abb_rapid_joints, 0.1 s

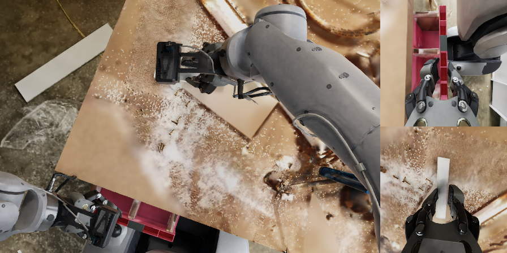R joints 18 -102 -56 -55 4 -45 7, 431 126 26, -15 48 -87, 96 28 -1, 23. L joints 40 -2 22 -126 79 -14 8, 86 186 -39, 0 -71 -71, -100 0 1, 18. Camera 288 98 713, 5 -1 -100, 32 -95 3
T_ROB_R: MoveAbsJ [17.5,-102.4,-56.2,-54.9,3.8,-44.6,6.7], vmax, fine, tool0;
T_ROB_R: g_MoveTo 23.2;
T_ROB_L: MoveAbsJ [40.2,-1.9,22.3,-126.1,78.8,-14.0,7.8], vmax, fine, tool0;
T_ROB_L: g_MoveTo 18.5;

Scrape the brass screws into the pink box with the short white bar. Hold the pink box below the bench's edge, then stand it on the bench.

T_ROB_R: MoveAbsJ [19.1,-98.0,-51.7,-64.4,1.8,-37.8,9.6], vmax, fine, tool0;
T_ROB_R: g_MoveTo 0.0;
T_ROB_L: g_MoveTo 0.0;
